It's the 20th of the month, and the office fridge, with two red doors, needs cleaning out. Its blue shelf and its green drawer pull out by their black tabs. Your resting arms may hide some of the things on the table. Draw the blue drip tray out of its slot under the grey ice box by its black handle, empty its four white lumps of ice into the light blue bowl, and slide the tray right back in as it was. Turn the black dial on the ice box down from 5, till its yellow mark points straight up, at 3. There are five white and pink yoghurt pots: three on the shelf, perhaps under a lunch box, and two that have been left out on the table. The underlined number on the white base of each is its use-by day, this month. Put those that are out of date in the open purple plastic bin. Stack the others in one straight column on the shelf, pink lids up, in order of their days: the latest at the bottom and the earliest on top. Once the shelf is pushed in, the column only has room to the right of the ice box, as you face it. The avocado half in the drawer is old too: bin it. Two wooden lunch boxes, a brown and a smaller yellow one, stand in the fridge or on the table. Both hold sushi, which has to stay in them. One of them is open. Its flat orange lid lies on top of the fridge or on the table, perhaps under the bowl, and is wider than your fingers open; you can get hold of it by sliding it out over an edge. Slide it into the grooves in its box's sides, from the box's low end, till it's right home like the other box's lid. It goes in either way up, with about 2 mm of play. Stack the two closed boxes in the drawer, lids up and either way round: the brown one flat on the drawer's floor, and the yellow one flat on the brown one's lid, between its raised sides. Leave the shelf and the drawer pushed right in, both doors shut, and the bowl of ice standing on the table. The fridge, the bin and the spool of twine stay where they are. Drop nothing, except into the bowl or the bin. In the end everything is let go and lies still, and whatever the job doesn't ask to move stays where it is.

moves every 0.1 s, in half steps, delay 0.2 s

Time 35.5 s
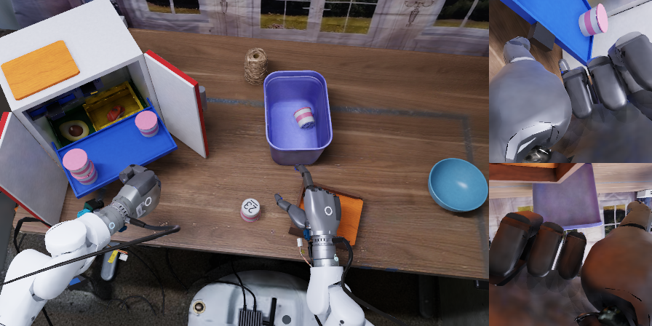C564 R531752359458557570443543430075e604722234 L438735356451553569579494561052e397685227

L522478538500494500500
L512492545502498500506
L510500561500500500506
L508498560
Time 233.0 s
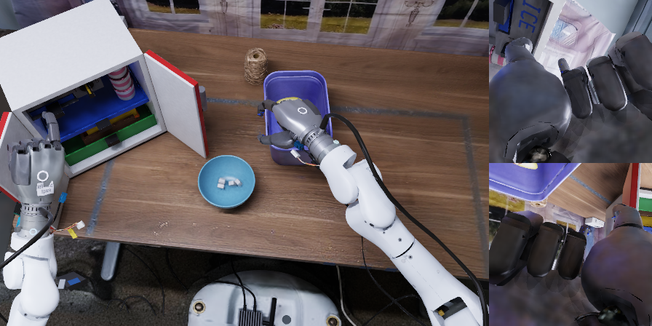C564 R511722386454584528496529405043e604713272 L399692364458524587514406533044e405693215

R440472544501496508500 L468456463496500484500
R459480530501496506500 L480468476497500490500
R461480532501498506489 L476472476499500492495
R454480539501498506489 L465472473499502490495
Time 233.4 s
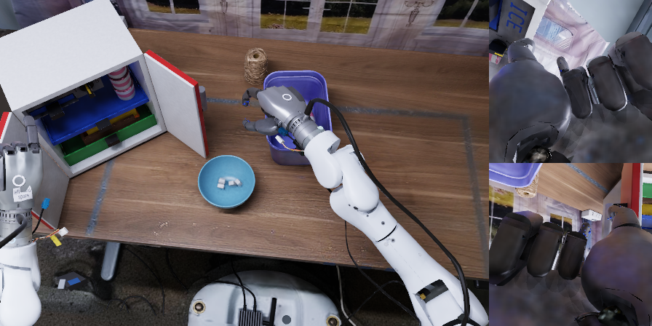C564 R502719393450582527496529404032e596712279 L394686358460531587504406535036e406688208

R440474542501496508500 L455466468499502488500
R461480532 L470474479499500492500
R461480532500498504490 L464480479500500496495
R452478539501498506490 L454484478499504494495
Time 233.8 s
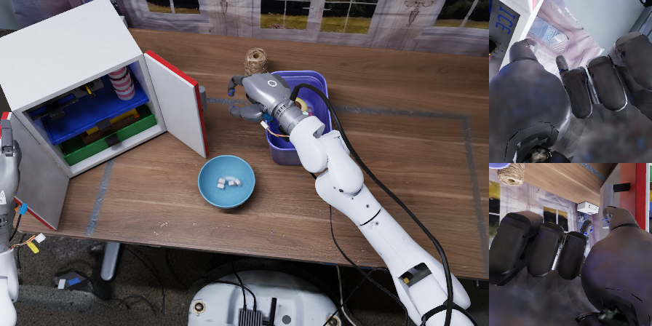C564 R492716400445580525497528404021e588709286 L387681353464534587497407535031e406684204

R440472542501496508500 L437482474501504494500
R461480530501498506500 L454486482
R463482532503500506490 L454494484500500496495
R452480539501498506490 L448496485501504494495
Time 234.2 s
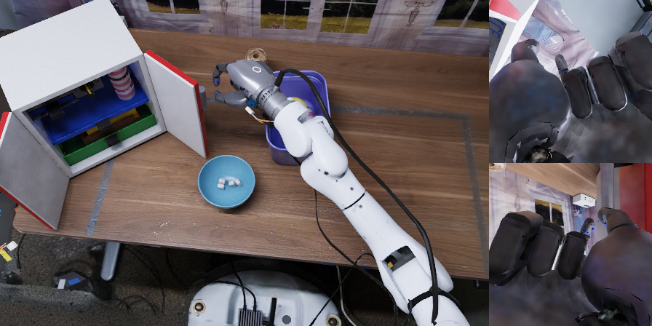C564 R483712406441577524497528404011e580705293 L378678349468535588494407535026e405681203

R440476542501496508500 L436496482502504496500
R461476534 L455498488
R487490515 L453512489500498496494e501516510
R501496506 L446522485501500490494e504526516
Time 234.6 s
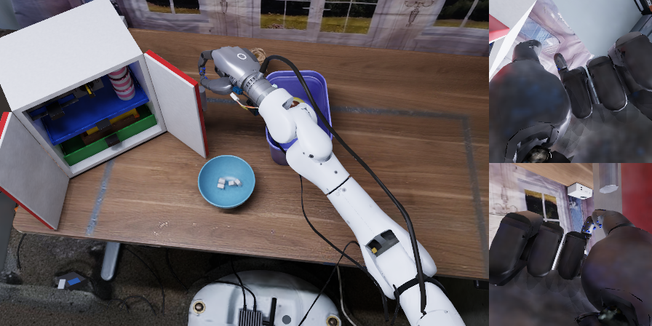C564 R474708413437574524497528404000e574701297 L368677346471535589492407534021e404681204

L451544489503494488493
L471558495503490488495
L494554501501494490500
L500544502501494492495e523542506
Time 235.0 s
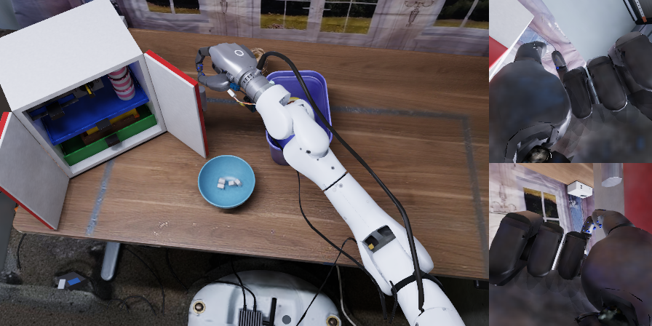C564 R474709414438574524497528404000e572700299 L360686344471537588484407533007e406685206

L502536504501494494494e527544505
L504532504501494494500
L507524505500496496500
L506522503500498496500
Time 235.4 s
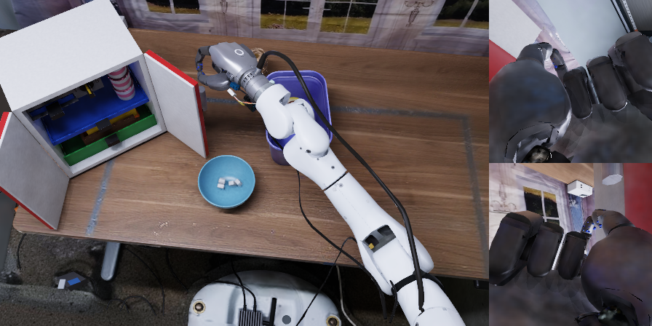C564 R474708414437574524497529404000e572699299 L360694345469538587478408532000e409692207

L504516504500498496500e517524504
L502514502e519528504
L502510502502498498500
L502510502502496498500
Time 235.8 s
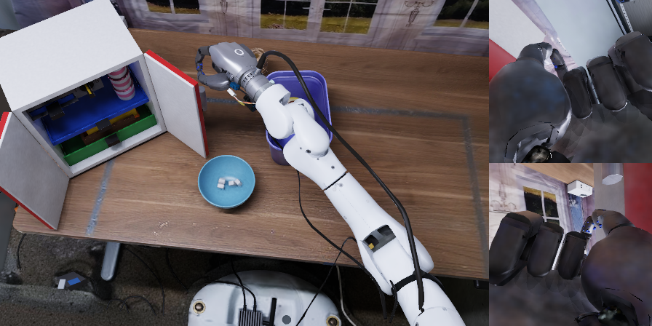C564 R474708414437574524497529404000e572699299 L361698345468539586476409532000e412696207

L500514502
L502508502
hold
hold
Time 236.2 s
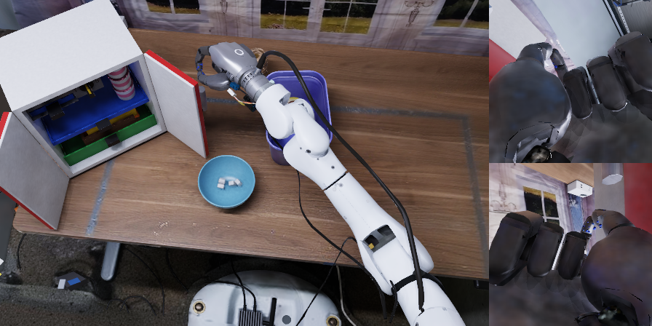C564 R474708414437574524497529404000e572699299 L361700345467539586474409531000e414698207

hold
R484500479 L530500497
R470500461 L560500492500502498500
R468504459 L558500494
R476506462498496500500 L548498493500504500500
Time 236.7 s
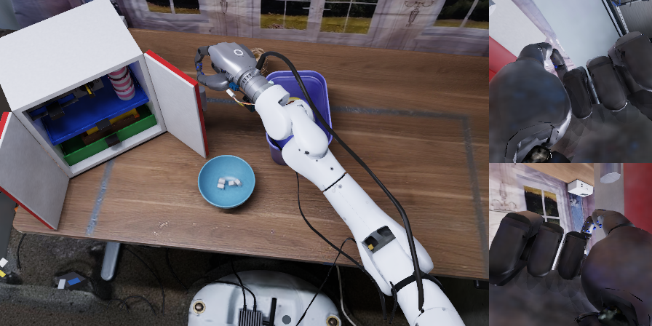C564 R472707411438574525496529404000e572701298 L366700345467539586474409531000e416699206

R486506463498496500500 L547500489500506500500
R477504452498494500500 L565502492500512500500
R468506445498492500500 L576500495500514500500e524504480
R458506442498490500500 L581500502500514500500e525508486
